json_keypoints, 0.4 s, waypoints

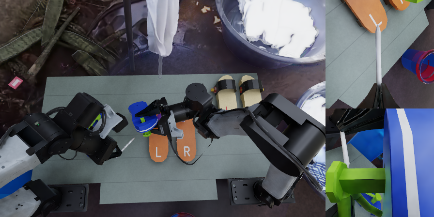R 215 47 264, -22 97 -10, 72 23 66, 49. L 126 118 273, -15 -51 -85, -53 -68 51, 4. Camera 55 3 883, 31 -3 -95, -3 -100 2
{"right": {"points": [240.7, -69.5, 275.1, 189.7, 39.3, 240.8, 239.6, 54.9, 286.2]}, "left": {"points": [144.7, 179.6, 375.0, 120.1, 110.2, 279.5, 132.7, 126.4, 267.5]}}

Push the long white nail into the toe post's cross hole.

{"right": {"points": [254.4, -93.0, 237.6, 206.2, 16.4, 220.0, 223.8, 23.8, 240.7]}, "left": {"points": [199.0, 175.2, 389.9, 151.3, 100.8, 308.2, 164.4, 108.9, 295.5]}}
